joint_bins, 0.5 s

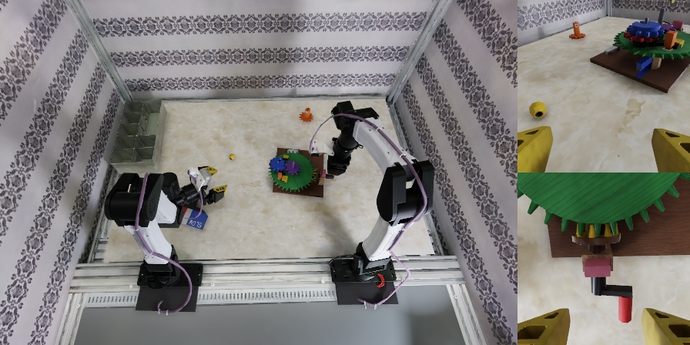R joints 11 101 84 -70 -6 -71, 328 -230 128, 4 12 -99, 99 -16 2, 46. L joints 0 102 13 72 54 15, 300 156 86, 53 -83 -18, -85 -53 -3, 65. Camera -177 22 957, 50 0 -87, -2 -100 -1

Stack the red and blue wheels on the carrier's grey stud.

128 128 112 142 128 129 127 128 128 128 128 128 128 178
